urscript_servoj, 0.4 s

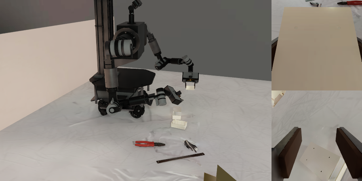R joints 95 -83 -97 -98 56 61 -20, 492 -144 202, 50 74 -45, 53 -68 -51, 36. L joints -113 -77 136 -92 -75 55 56, 567 82 224, 0 -90 -44, -100 0 1, 67. Torso joints 34. Base. Camera 483 -2043 947, -17 92 -34, 98 18 0
servoj([1.6572, -1.4538, -1.6977, -1.7183, 0.9816, 1.0564, -0.3548]) # right
rq_move(132) # right
servoj([-1.9765, -1.3443, 2.3802, -1.6069, -1.3123, 0.9600, 0.9801]) # left
rq_move(23) # left
set_torso([0.034])
set_base([0.000, 0.000, 0.0000])

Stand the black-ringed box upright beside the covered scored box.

servoj([1.7979, -1.5571, -1.6782, -1.7943, 0.4920, 1.4670, 0.0819]) # right
servoj([-2.0973, -1.3499, 2.5162, -1.5382, -1.1060, 1.0465, 0.7852]) # left
rq_move(76) # left
set_base([0.000, 0.000, -0.0007])
